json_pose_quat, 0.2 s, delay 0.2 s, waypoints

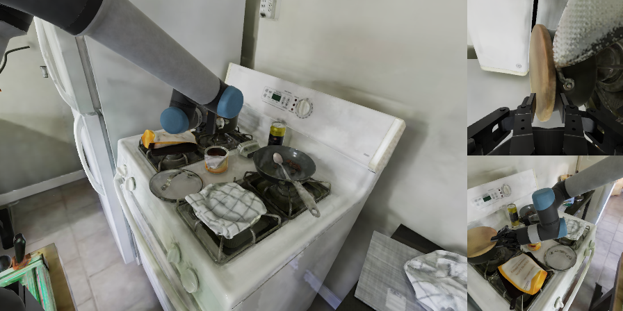R 684 356 139, 76 58 -29, -23 -18 -96, 30. Camera 221 -357 492, 55 64 -54, 78 -62 7
{"arm": {"position": [0.684, 0.356, 0.139], "rotation": [0.535, -0.720, 0.354, -0.265], "gripper": 0.030}}

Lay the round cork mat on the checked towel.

{"arm": {"position": [0.684, 0.359, 0.137], "rotation": [0.536, -0.721, 0.353, -0.262]}}
